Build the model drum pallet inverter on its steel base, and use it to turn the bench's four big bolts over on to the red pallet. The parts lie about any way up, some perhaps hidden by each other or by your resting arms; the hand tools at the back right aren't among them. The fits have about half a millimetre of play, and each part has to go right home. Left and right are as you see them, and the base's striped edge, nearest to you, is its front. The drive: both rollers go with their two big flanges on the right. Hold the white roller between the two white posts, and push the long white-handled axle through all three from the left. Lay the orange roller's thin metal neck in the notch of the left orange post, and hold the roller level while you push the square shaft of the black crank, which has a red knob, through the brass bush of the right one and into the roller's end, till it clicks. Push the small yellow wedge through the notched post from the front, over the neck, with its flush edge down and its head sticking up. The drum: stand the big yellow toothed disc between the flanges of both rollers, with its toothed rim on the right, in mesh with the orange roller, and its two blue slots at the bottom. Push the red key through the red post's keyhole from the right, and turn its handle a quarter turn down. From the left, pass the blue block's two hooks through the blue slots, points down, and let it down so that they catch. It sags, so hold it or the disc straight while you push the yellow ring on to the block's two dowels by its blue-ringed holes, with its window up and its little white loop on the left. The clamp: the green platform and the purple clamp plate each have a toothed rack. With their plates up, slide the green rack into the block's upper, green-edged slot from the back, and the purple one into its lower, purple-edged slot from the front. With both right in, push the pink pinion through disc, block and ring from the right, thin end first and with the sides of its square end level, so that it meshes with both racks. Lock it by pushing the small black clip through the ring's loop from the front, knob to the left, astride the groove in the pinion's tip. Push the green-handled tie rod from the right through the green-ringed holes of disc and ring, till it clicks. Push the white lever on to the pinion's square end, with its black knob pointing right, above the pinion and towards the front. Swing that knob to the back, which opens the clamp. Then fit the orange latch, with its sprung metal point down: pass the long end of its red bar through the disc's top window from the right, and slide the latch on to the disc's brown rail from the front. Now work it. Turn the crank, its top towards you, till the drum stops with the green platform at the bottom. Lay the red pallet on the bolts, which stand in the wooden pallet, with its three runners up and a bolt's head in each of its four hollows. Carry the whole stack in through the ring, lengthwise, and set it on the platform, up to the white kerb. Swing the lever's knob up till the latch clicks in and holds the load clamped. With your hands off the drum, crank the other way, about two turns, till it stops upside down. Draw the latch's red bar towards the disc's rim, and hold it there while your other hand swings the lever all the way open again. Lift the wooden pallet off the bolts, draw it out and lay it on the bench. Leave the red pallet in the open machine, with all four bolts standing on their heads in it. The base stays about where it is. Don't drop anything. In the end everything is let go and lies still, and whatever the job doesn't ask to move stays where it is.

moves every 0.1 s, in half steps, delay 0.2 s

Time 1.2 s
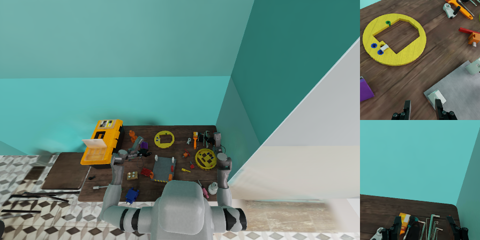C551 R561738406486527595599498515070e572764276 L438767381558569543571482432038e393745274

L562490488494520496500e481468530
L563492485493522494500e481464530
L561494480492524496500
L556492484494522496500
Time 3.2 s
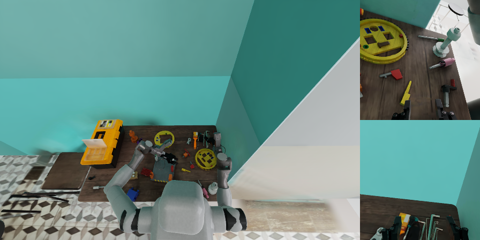C551 R561738406486527595599498515070e572764276 L497760354583549475495461408038e397732301

L556504450503518486500e508500510
L555504446503516486500e506496511
L551508447509514488500
L552510449510510488500
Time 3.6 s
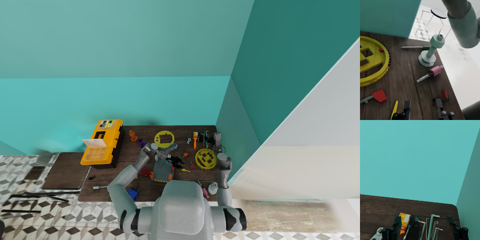C551 R561738406486527595599498515070e572764276 L508760345584541466480465409038e400734303

L553512442510510486500
L551514443512506485500
L552518445512502485500e502518482
L552518445512502487500e502518482
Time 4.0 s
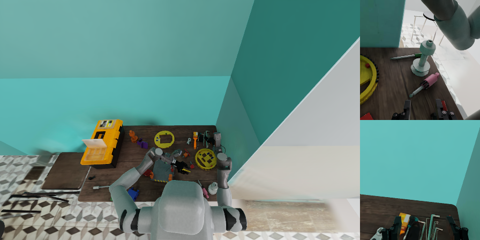C551 R561738406486527595599498515070e572764276 L518762336586536465473476407038e402738301

L552524449513498489500
L556526454512492487500
L557526451510492488500
L558526455509490490500
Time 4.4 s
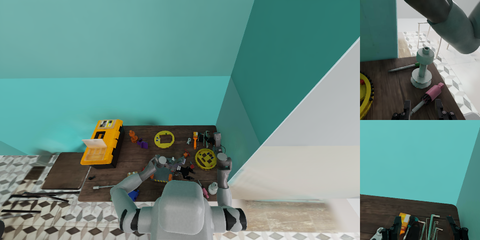C551 R561738406486527595599498515070e572764276 L529766328591532472475489404038e403743296

L561526463508488493500
L557524464506490493500
L539514473502496495500
L531510480500496496500
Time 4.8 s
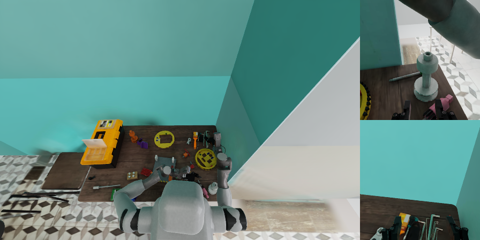C551 R561738406486527595599498515070e572764276 L541772322594529483483498401038e406749291

L533512490501494497500
L531514485499496498500
L526510488e522520485
L520510491499498498500e519518487
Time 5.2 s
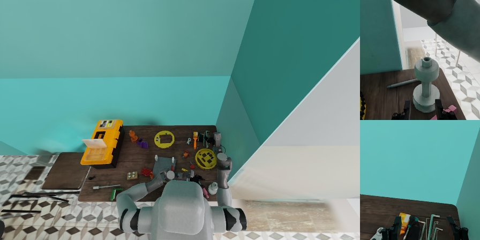C551 R561738406486527595599498515070e572764276 L547774319595527487487500401038e410752289

L518506496
L516506496500496500500
L517506494
L516506490499498498500
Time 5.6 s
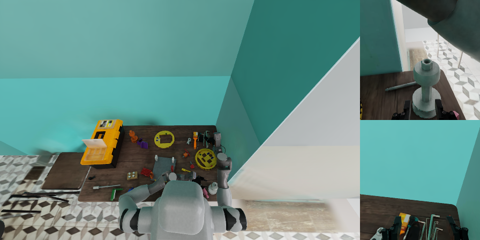C551 R561738406486527595599498515070e572764276 L550776319596527489489500401038e413755288

L514506493
L508504493
L505500496
hold
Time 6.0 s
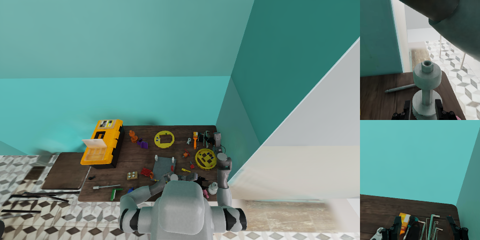C551 R561738406486527595599498515070e572764276 L552777318596526490490500401038e415756287

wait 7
L516504492
L529508487
L531506485
L524506489
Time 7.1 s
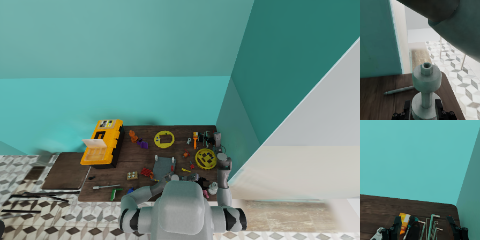C551 R561738406486527595599498515070e572764276 L556777316596526490490500401038e417757287

L519504493
L515506494
L514504497
L514504497
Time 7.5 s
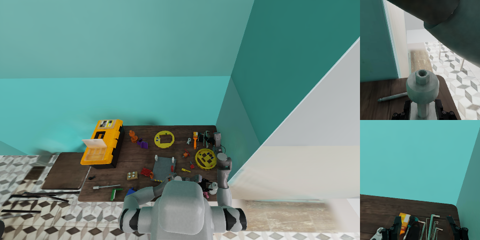C551 R561738406486527595599498515070e572764276 L560778315596526490490500401038e421758287

L515504499
L515506499
L510504498
L504500500500502500463
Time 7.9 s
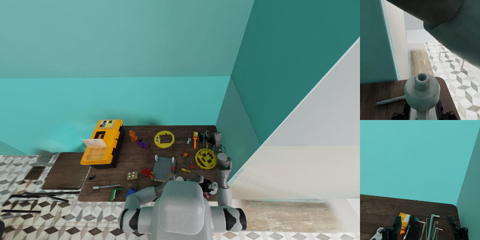C551 R561738406486527595599498515070e572764276 L563779314596526490490500401038e423759288

L501500502500502500463
L499498503500500500476
L499498503500500500480
L499498503500500500480
